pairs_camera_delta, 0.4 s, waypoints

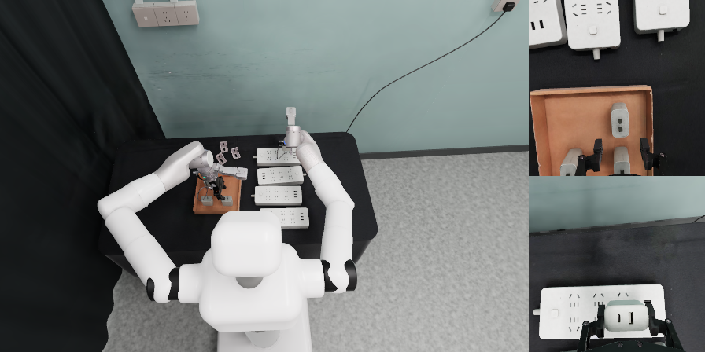R 107 -150 1486, -2 -1 100, 100 2 2, 48. L -179 68 1356, 22 50 84, -3 86 -50, 47. Camera 1317, -1 -51 -86

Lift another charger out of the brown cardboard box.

R: position x=+2 y=+2 z=+12 rotation rx=+0.0 ry=+1.4 rz=-0.6 grip=-45 | L: position x=+0 y=+0 z=+0 rotation rx=+0.0 ry=-0.1 rz=+0.0 grip=+1
